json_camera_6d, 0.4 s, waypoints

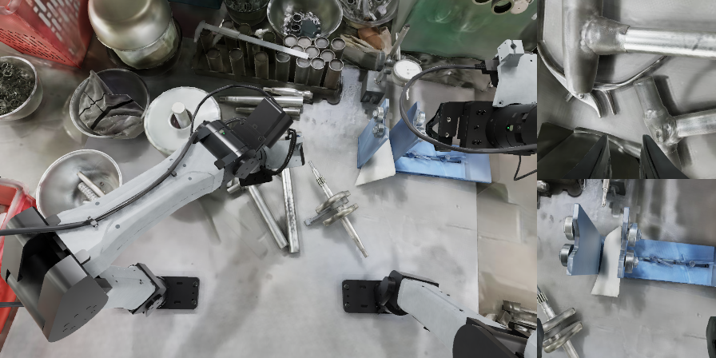R 309 -81 465, 0 -18 98, 100 1 1, 98. L -20 -43 651, 14 -4 99, 18 98 1, 21. Camera 730, -1 -30 -95
{"right": {"position": [0.309, -0.081, 0.465], "rotation": [0.014, -0.984, -0.176, 1.000, 0.013, 0.007], "gripper": 0.098}, "left": {"position": [-0.020, -0.043, 0.651], "rotation": [0.974, -0.175, -0.147, 0.178, 0.984, 0.010], "gripper": 0.021}}

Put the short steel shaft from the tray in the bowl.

{"right": {"position": [0.309, -0.081, 0.465], "rotation": [0.013, -0.984, -0.177, 1.000, 0.012, 0.006], "gripper": 0.098}, "left": {"position": [-0.034, -0.197, 0.714], "rotation": [0.997, 0.001, -0.080, 0.008, 0.995, 0.104], "gripper": 0.020}}
